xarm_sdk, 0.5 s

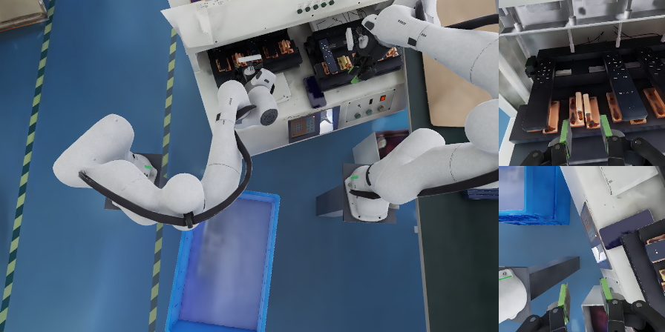R 354 -355 208, -33 29 -90, 95 10 -31, 42. L 446 56 88, 82 31 -48, 36 -93 0, 40. Camera -217 3 1258, 20 0 -98, 5 -100 1
right.set_servo_cartesian([354.3, -355.1, 207.7, -160.9, -18.0, 89.8])
right.set_gripper_position(407)
left.set_servo_cartesian([446.1, 55.7, 88.2, 179.9, -61.6, 21.1])
left.set_gripper_position(387)

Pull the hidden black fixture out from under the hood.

right.set_servo_cartesian([354.0, -355.2, 207.9, -160.9, -18.0, 89.8])
right.set_gripper_position(405)
left.set_servo_cartesian([482.4, 72.0, 67.8, 180.5, -61.8, 20.5])
left.set_gripper_position(0)
